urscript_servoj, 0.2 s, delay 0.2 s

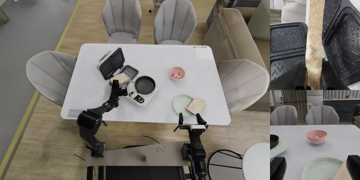R joints 2 -3 2 3 5 -2, 184 -282 178, 100 4 -3, 4 -100 -1, 83. L joints -22 98 -43 -36 -34 111, 436 194 135, 93 -2 -36, -36 -1 -93, 10. Camera -102 28 1035, 47 3 -88, 3 -100 -2
servoj([0.0380, -0.0543, 0.0375, 0.0456, 0.0818, -0.0278]) # right
rq_move(0) # right
servoj([-0.3796, 1.7138, -0.7547, -0.6359, -0.5849, 1.9356]) # left
rq_move(224) # left

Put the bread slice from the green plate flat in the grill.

servoj([-0.3271, 1.8261, -0.8456, -0.5168, -0.4914, 1.9157]) # left
rq_move(174) # left
